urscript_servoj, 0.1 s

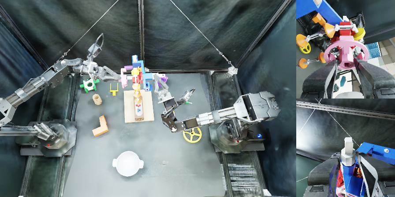R joints 4 3 25 -115 88 -155, 157 -57 385, 88 32 36, 37 2 -93, 24. L joints 50 -18 27 -88 59 27, 151 94 386, -18 -98 -9, -37 -2 93, 25. Camera -251 -6 1043, 43 -2 -90, -2 -100 2
servoj([0.0780, 0.0548, 0.4296, -2.0084, 1.5299, -2.6997]) # right
rq_move(155) # right
servoj([0.8669, -0.3198, 0.4637, -1.5329, 1.0234, 0.4638]) # left
rq_move(150) # left

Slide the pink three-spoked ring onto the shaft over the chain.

rq_move(178) # right
servoj([0.8489, -0.3030, 0.4470, -1.5366, 1.0050, 0.4649]) # left
rq_move(206) # left
